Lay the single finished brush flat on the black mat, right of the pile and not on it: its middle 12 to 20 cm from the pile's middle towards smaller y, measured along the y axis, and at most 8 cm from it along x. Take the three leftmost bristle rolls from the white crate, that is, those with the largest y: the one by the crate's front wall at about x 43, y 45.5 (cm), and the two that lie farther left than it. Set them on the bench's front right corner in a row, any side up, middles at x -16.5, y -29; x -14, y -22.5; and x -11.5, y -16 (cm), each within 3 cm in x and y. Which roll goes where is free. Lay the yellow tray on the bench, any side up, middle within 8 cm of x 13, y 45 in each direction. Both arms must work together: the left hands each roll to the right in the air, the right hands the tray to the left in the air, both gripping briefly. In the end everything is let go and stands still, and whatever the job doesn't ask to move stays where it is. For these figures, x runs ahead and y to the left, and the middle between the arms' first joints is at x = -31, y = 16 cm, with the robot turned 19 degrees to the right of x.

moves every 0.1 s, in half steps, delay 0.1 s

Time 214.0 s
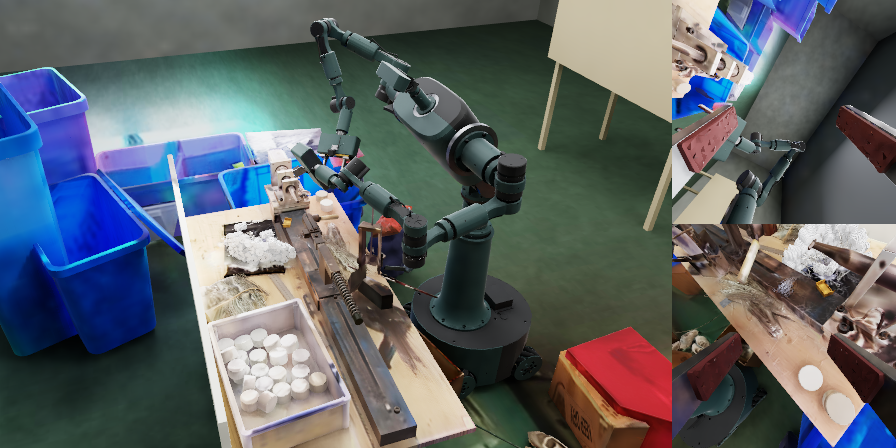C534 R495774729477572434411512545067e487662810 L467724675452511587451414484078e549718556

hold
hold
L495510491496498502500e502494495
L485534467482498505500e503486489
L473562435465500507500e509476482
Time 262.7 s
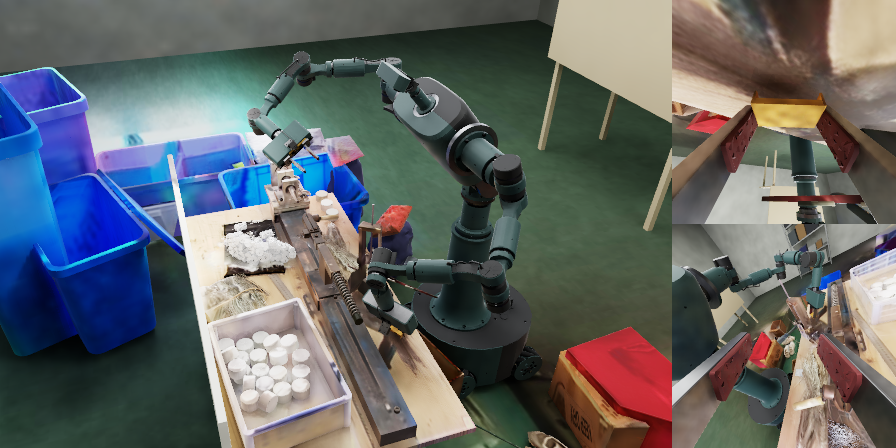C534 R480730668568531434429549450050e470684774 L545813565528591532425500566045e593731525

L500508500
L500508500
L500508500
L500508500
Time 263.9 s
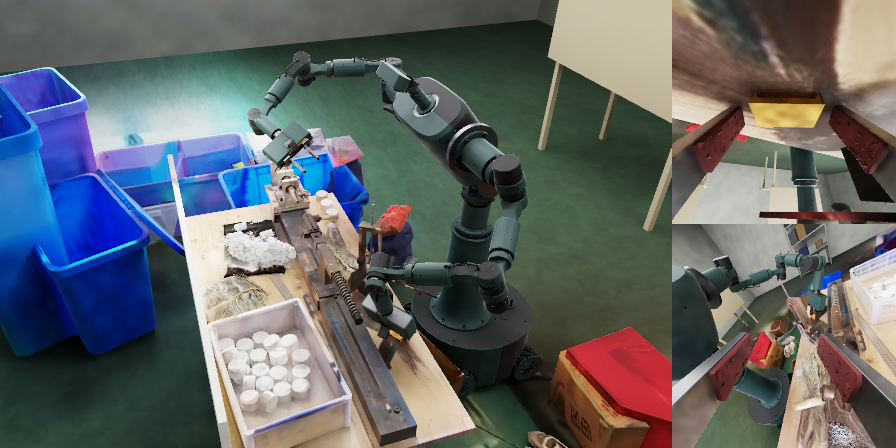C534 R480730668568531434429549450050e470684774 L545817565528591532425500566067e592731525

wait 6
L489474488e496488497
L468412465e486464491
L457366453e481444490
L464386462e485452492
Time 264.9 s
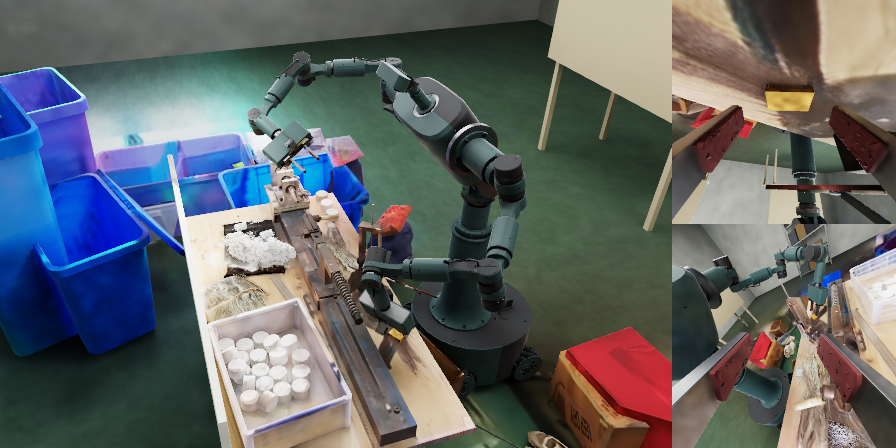C534 R480730668568531434429549450050e470684774 L540802560529590532425501566067e591727525

L483448484e494478497
L497490499
hold
hold
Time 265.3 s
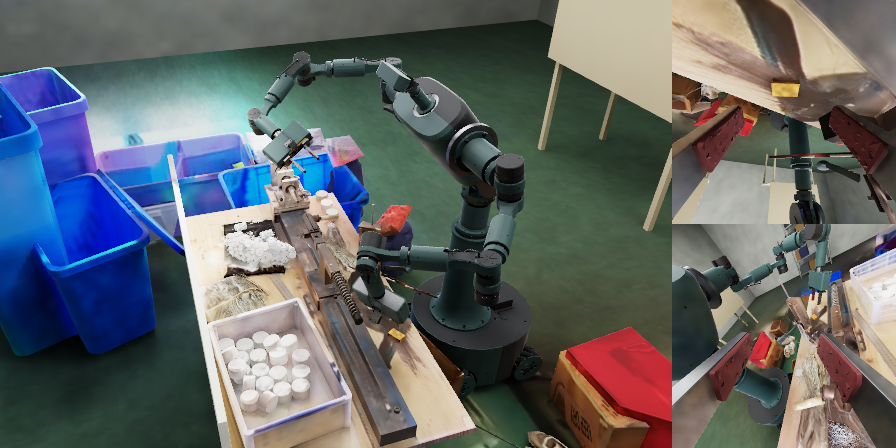C534 R480730668568531434429549450050e470684774 L537794557528591532425500566067e589723524

hold
hold
hold
hold
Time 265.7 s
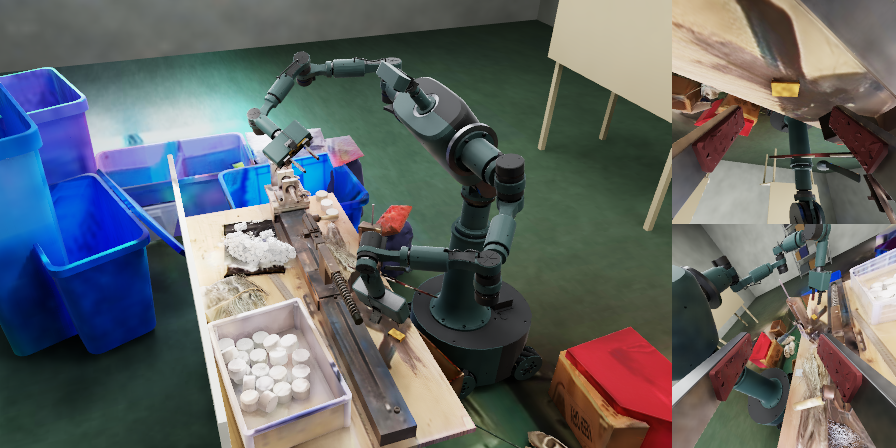C534 R480730668568531434429549450050e470684774 L537794557528591532425500566067e589723524

hold
hold
hold
hold
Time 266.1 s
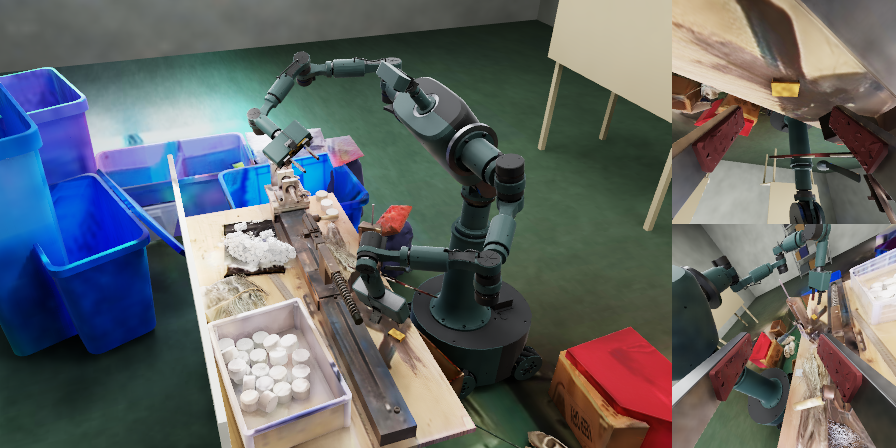C534 R480730668568531434429549450050e470684774 L537794557528591532425500566067e589723524

hold
hold
hold
hold
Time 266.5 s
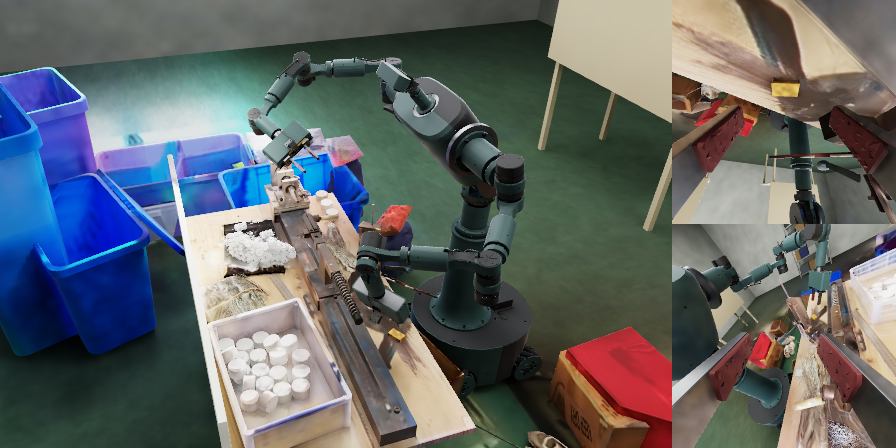C534 R480730668568531434429549450050e470684774 L537794557528591532425500566067e589723524

done
